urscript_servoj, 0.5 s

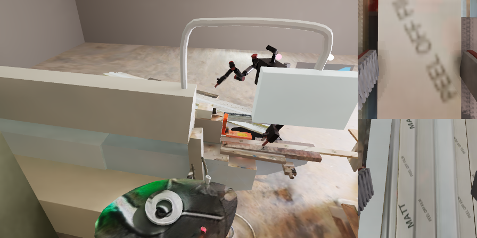R joints 159 -119 -94 -63 -42 114 47, 526 -186 340, 41 -38 -83, -69 -72 -1, 70. L joints -119 -33 78 -57 -60 91 52, 429 801 256, 40 -15 -90, -35 -94 1, 58. Camera 1347 2086 1412, -13 -83 -55, -99 16 0
servoj([2.7699, -2.0694, -1.6485, -1.0910, -0.7352, 1.9814, 0.8215]) # right
rq_move(0) # right
servoj([-2.0825, -0.5795, 1.3591, -0.9954, -1.0506, 1.5825, 0.9122]) # left
rq_move(44) # left

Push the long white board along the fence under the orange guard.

servoj([-2.1618, -0.6077, 1.4281, -0.9527, -1.0379, 1.5470, 0.9050]) # left
rq_move(191) # left
